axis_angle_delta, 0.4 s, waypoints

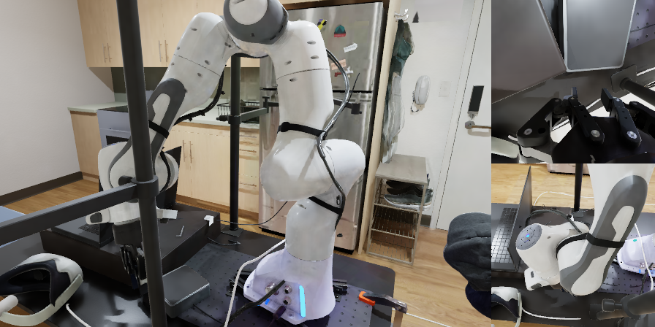R 359 182 66, -25 14 -96, -89 36 28, 44. Camera -149 623 574, 43 -85 -30, -89 -45 0

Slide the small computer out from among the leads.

position: -0.9 1.7 -4.4; rotation: -0.10 -0.17 0.98 12.3; gripper: 4.4
